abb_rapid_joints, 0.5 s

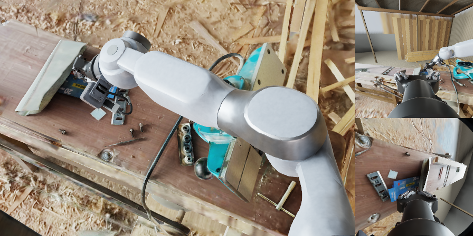R joints -160 -90 102 47 -9 8 -31, 707 169 47, 44 49 -75, 28 72 64, 5. L joints 100 -62 -73 -136 -41 33 21, 420 330 258, 93 -26 -25, -26 -96 0, 90. Camera 121 -26 941, 44 -4 -90, -10 -100 0
T_ROB_R: MoveAbsJ [-159.9,-89.7,102.5,47.1,-9.0,8.2,-31.2], vmax, fine, tool0;
T_ROB_R: g_MoveTo 4.8;
T_ROB_L: MoveAbsJ [99.9,-61.7,-73.1,-135.5,-41.4,33.4,20.8], vmax, fine, tool0;
T_ROB_L: g_MoveTo 89.8;

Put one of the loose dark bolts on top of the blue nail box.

T_ROB_R: MoveAbsJ [-160.7,-90.3,102.2,45.8,-9.3,8.5,-30.5], vmax, fine, tool0;
T_ROB_R: g_MoveTo 17.5;
